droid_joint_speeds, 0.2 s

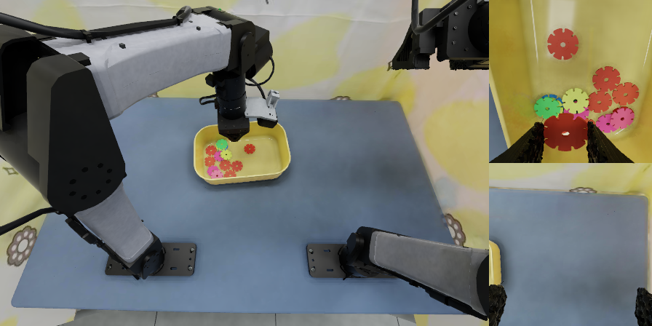R joints -14 76 99 -83 -7 -12, 277 -274 306, 49 1 -87, -1 -100 -1, 90. L joints -34 106 86 -71 0 50, 284 42 98, -1 1 -100, -100 -9 1, 32. Camera -13 7 538, 44 2 -90, 1 -100 -2

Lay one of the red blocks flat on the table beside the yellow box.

[0.41, -0.39, -0.72, 0.33, 0.08, 0.32, 0.40, 0.48, -0.25, -0.21, 0.05, 0.00, 0.04, 0.70]
